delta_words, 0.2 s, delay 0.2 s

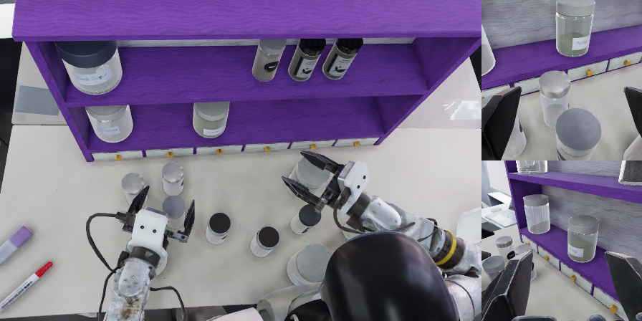R 185 646 276, -82 10 57, 57 0 82, 56. L -31 721 235, 27 20 94, 96 -2 -27, 81. Camera 859, 12 91 40, 99 -13 0

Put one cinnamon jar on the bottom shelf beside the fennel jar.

R right 29 down 4 near 38 ccw 13 open 1 L left 25 down 1 near 53 tipaway 2 cw 5 open 1
